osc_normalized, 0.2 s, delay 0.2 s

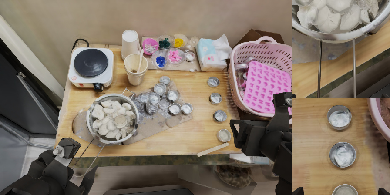R 409 -223 125, 62 -5 -79, -9 -100 -1, 57. L 343 179 110, 49 -30 -82, -53 -85 -1, 65. Camera 329 62 511, 39 -9 -92, -6 -100 7

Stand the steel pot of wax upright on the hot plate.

[-0.004, 0.002, 0.000, 0.000, 0.000, 0.000, -0.15, 0.032, -0.019, -0.046, -0.012, 0.003, -0.002, -0.30]
